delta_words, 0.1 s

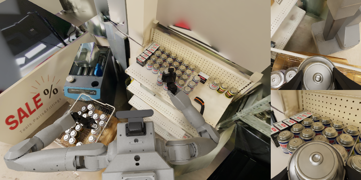R 244 1026 760, -2 25 97, 100 1 2, 62. L -385 1291 382, 62 76 -16, -22 -3 -98, 45. Camera 1197, -2 87 50, 100 2 0

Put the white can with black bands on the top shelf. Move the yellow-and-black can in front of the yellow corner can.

R right 29 down 4 near 14 tipnear 1 cw 2 tipright 1 close 41 L right 24 up 15 away 26 ccw 3 close 45
